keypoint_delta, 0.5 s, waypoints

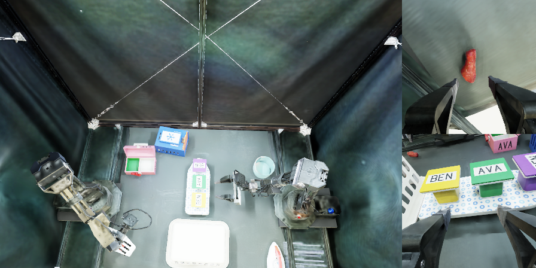R 102 1175 277, -96 27 0, 4 15 99, 58. L -312 1188 39, 0 100 -1, 85 0 -52, 39. Camera 1255, 2 90 43, 100 -2 0

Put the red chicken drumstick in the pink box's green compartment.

R491526527496493503495471514 L500502501502500498495499502
